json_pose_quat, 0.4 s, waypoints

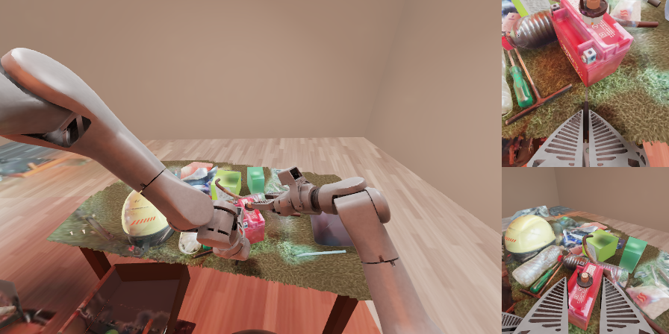R 445 -19 194, 62 56 -54, 67 -74 0, 59. L 334 60 51, 44 -8 -90, -19 -98 0, 6. Base. Camera -114 25 660, 86 -1 -50, -1 -100 0
{"right": {"position": [0.445, -0.019, 0.194], "rotation": [0.171, -0.820, -0.315, -0.446], "gripper": 0.059}, "left": {"position": [0.334, 0.060, 0.051], "rotation": [0.020, 0.969, -0.093, 0.227], "gripper": 0.006}, "base": [0.000, 0.000, 0.000]}

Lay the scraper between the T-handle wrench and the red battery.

{"right": {"position": [0.446, -0.019, 0.194], "rotation": [0.170, -0.820, -0.314, -0.447], "gripper": 0.060}, "left": {"position": [0.332, 0.081, 0.055], "rotation": [0.012, 0.971, -0.072, 0.228], "gripper": 0.000}, "base": [0.000, 0.001, 0.000]}
